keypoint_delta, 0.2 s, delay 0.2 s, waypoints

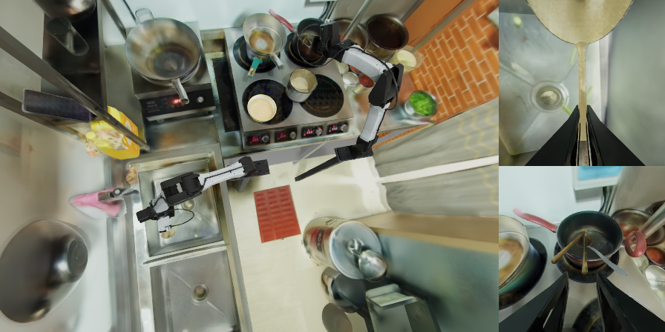R 425 759 842, 4 58 81, 100 1 -6, 41. L -365 1146 -23, -12 97 -19, -97 -16 -18, 11. Camera 1288, 9 97 23, 100 -9 0

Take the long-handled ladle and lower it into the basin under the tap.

R499543523515503500506500497 L500568499510503504488499500
